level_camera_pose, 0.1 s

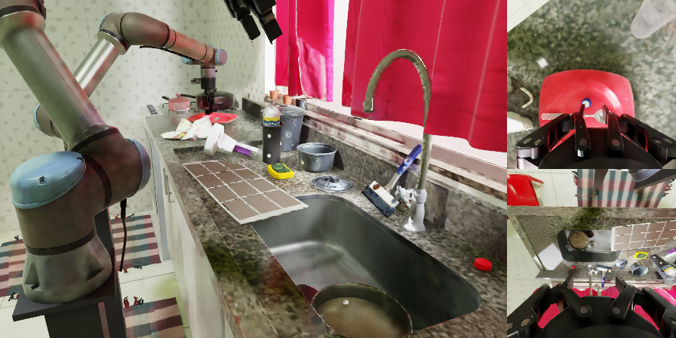R 20 0 659, 47 86 17, -34 0 94, 88. L -227 356 1851, -1 100 -7, 18 7 98, 40. Camera 602, 0 34 94, 100 0 0
R505500415547586517466500594088 L443589713499600493518507598040

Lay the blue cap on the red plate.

L440578713499600493518507598055
